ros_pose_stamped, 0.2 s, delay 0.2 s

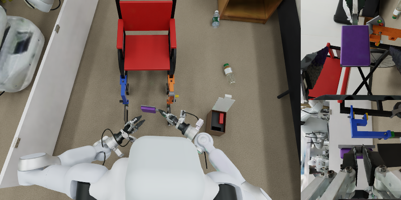R 387 -14 348, 58 80 -16, -3 -17 -98, 11. L 344 80 329, 67 -73 11, -3 -17 -98, 87. Camera 45 21 1440, 35 2 -94, 6 -100 0
right_pose: {position: {x: 0.3875, y: -0.0138, z: 0.3481}, orientation: {x: -0.732, y: 0.209, z: -0.223, w: 0.609}}
right_gripper: {position: 0.0109}
left_pose: {position: {x: 0.3443, y: 0.0799, z: 0.3293}, orientation: {x: -0.286, y: 0.605, z: -0.710, w: 0.221}}
left_gripper: {position: 0.0872}

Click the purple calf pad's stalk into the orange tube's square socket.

right_pose: {position: {x: 0.3874, y: -0.0138, z: 0.3480}, orientation: {x: -0.732, y: 0.209, z: -0.223, w: 0.609}}
right_gripper: {position: 0.0000}
left_pose: {position: {x: 0.3727, y: 0.0511, z: 0.3369}, orientation: {x: -0.283, y: 0.608, z: -0.711, w: 0.211}}
left_gripper: {position: 0.0875}
